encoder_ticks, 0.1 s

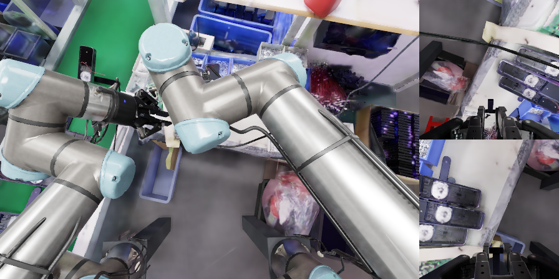R joints 115 -75 90 -105 -90 -75, 480 63 214, 0 -1 -100, -98 -17 0, 24. L joints 70 -93 119 -137 -122 54, 470 122 247, 10 -60 -79, 98 17 0, 24. Camera 283 8 746, 24 -3 -97, -2 -100 2
3354,1194,3070,854,1021,1193,24,2843,989,3404,485,656,2660,24

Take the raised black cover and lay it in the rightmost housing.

3353,1193,3071,854,1021,1193,0,2818,1021,3422,424,665,2634,24
